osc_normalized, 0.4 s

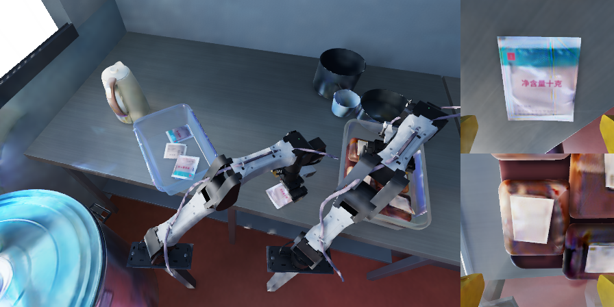R 248 -473 198, 5 -5 -100, -29 -96 3, 83. L 237 -195 70, 1 -2 -100, -87 -50 0, 93. Camera -179 -20 890, 56 3 -83, 3 -100 -1

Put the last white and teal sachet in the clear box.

[0.000, 0.000, 0.000, 0.000, 0.000, 0.000, -0.77, 0.001, -0.003, -0.252, 0.006, 0.003, -0.003, -1.00]
